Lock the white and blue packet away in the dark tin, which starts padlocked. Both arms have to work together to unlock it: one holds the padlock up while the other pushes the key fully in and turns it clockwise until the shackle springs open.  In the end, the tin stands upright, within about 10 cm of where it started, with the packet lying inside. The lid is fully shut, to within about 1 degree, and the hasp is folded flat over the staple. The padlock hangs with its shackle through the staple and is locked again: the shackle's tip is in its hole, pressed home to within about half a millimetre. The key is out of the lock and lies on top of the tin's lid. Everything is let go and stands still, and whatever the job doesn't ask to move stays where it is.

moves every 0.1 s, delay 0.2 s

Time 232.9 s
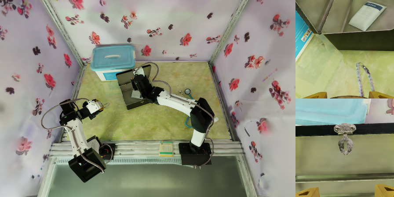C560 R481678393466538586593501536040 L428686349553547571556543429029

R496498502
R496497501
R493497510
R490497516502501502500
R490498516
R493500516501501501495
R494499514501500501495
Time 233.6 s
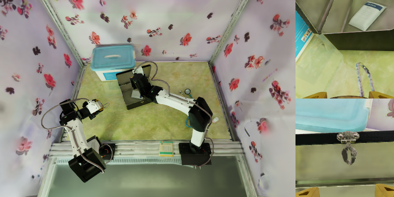C560 R479677395467537587594501535040 L428686349553547571556543429029

R494498514
R494500511
R494502509
R493502507
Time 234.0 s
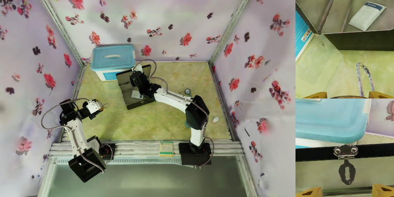C560 R478677400468536588594502533035 L428686349553547571556543429029

R492503507
R492503508
R492503507
R493503505
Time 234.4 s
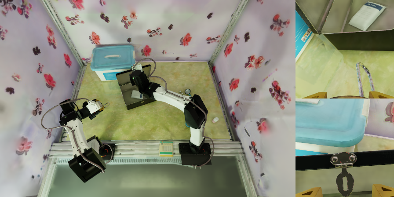C560 R478677402469536588595502533035 L428686349553547571556543429029

R493502503500497499500
R493502502500497499500
R494502502500497499500
R494504501500497499500
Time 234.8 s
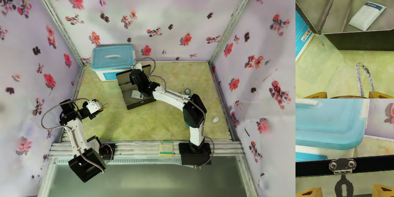C560 R477677403469535588595502532035 L428686349553547571556543429029

R494504501500497499500
R494504501499497499500
R494504501499497499500
R494504501500497499500
R495505500499496498500
R495506500499496498500
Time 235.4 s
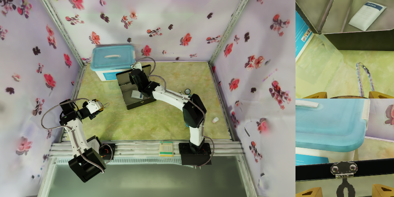C560 R477676403469535588595503532035 L428686349553547571556543429029

R495506500499497499500
R495506500499497498500
R495505500499497498500
R495506500499497498500
R495506500499496499500
R495505500499496499500
R495506500499497498500
R495506500499497498500
R495505500499497498500
R494506500499496499500
R494506500499496499500
R494506500499497498500
R495505500499497498500
R495506500499497498500
R494505500499496499500
R494505499499496499500
R494505500499497499500
R495505500499497498500
R495505500499497498500
R495505500499496498500
R494506499499496499500
R494505500499497499500
R495506500499497498500
R495505500499497498500
R494506500499496498495
R494505499499496499495
R494505499499496499494
R495505500499497498494
R495505500499497498494
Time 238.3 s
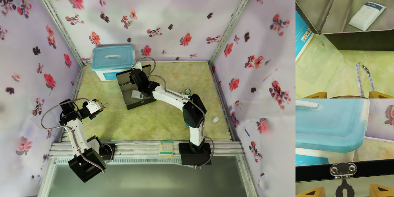C560 R477676404469535589595503532031 L428686349553547571556543429029

R495505500499497498494
R495506500499497499494
R494505500499496499494
R494506500499496499494
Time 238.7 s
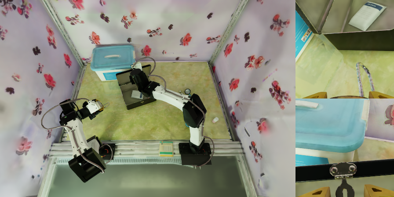C560 R477676404469535589595503532023 L428686349553547571556543429029

R495506500499497498494
R495505500499497498494
R495505500499497498495
R496505500500497498495
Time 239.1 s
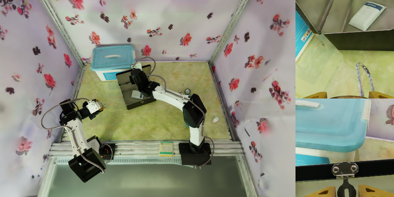C560 R477677404469535588595503532014 L428686349553547571556543429029

R496505500500497498495
R495505500499497498507
R495506500499497498500
R496505500500497498500
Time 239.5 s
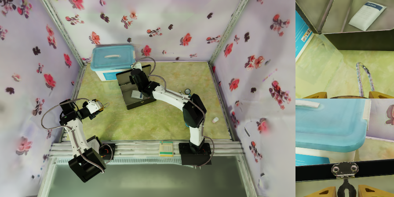C560 R477677404469535588595503532014 L428686349553547571556543429029

R496505500500497498500
R496505500499497498500
R496505500499497498500
R496505500500497498500
R496505500500497498500
R496505500499497498500
R496505500499497498500
R495505500500497498500
R495505500500497498500
R496505500499497498500
R495505500499497498500
R496505500500497498500
R495505500500497498500
R495505500500497498500
R496506500499497498500
R496505500499497498500
R495506500499497498500
R495505500500497498500
R496505500500497498500
R496505500499497498500
R496505500500497498500
R496505500500497498500
R498507495500498498505
R500508491
R504511483500499499500
R509514475501501499500
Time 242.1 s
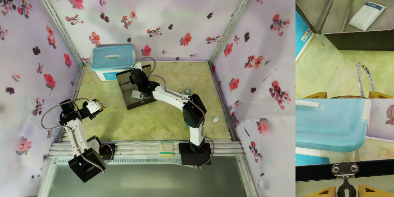C560 R477677404469535588595503532014 L428686349553547571556543429029

R514519466500503498500
R516522463500505498500
R517527462500508498500
R518530462500509498500
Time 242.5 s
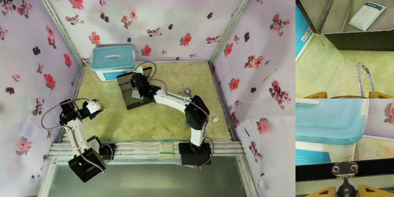C560 R479678398469532590595503531014 L428686349553547571556543429029

R518533463500510498500
R519535465500511498500
R518537468501512498500
R518536470502513498500
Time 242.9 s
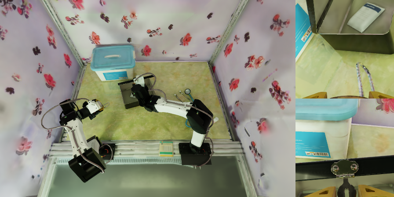C560 R481684388474531591597503526014 L428686349553547571556543429029

R517536474503513499500
R516538477503514499500
R514544480503513499500
R513548482503512498500
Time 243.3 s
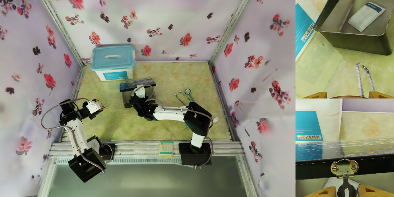C560 R484695377483530594599503517014 L428686349553547571556543429029

R513546485503511498500
R512541488503509498500
R513530492503507498500
R513526494503506498500
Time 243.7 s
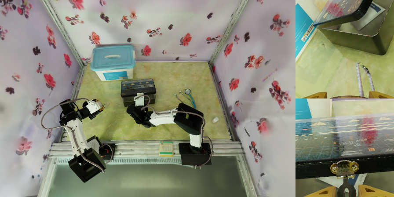C560 R485707372491529595600503509014 L428686349553547571556543429029

R512523495503505498500
R511524495502504498500
R511520495502503498500
R511517495502503498500
